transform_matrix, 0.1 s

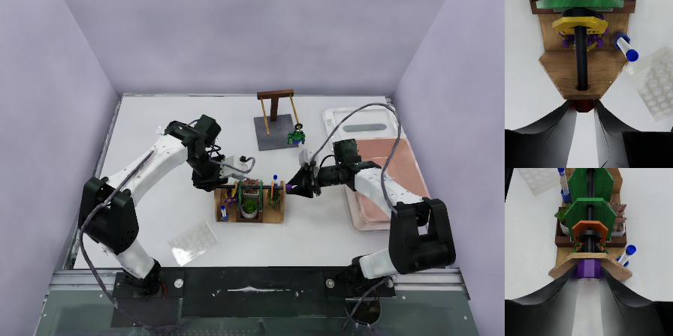R 257 -111 124, 3 94 -33, 100 -4 0, 24. L 264 131 124, -3 -34 -94, -100 3 2, 22. Camera -174 6 948, 52 0 -86, 0 -100 0
right matrix: 0.016 0.999 0.032 0.257 0.330 -0.035 0.943 -0.111 0.944 -0.005 -0.330 0.124; gripper: 0.024
left matrix: -0.021 -0.999 -0.026 0.264 -0.939 0.028 -0.342 0.131 0.343 0.018 -0.939 0.124; gripper: 0.022

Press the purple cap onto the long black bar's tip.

right matrix: 0.013 0.999 0.031 0.257 0.330 -0.034 0.943 -0.111 0.944 -0.002 -0.330 0.124; gripper: 0.045
left matrix: -0.021 -0.999 -0.027 0.264 -0.939 0.029 -0.343 0.131 0.343 0.018 -0.939 0.124; gripper: 0.045
